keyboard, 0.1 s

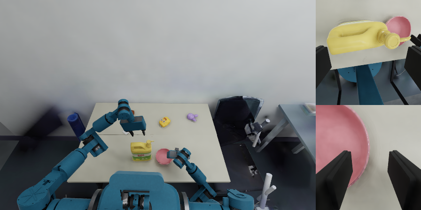R 156 1169 561, -12 93 34, 99 14 -3, 36. L -103 941 613, 21 98 0, 98 -21 -3, 72. Camera 1255, 2 73 68, 100 -3 0

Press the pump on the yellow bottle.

R> d15 r13 s3 z36 L> x1
